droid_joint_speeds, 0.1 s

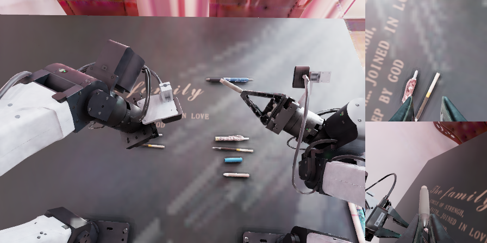R joints -9 85 16 68 -67 47, 301 -122 174, 53 85 -1, 56 -36 -75, 9. L joints -23 78 53 -49 13 43, 242 89 102, 16 -31 -94, -92 -39 -3, 26. Camera 59 -11 557, 41 6 -91, 7 -100 -3

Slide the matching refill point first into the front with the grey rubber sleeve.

[0.00, -0.01, 0.00, -0.02, 0.00, 0.00, 1.00, -0.14, 0.34, 0.18, -0.13, -0.29, 0.46, 0.73]
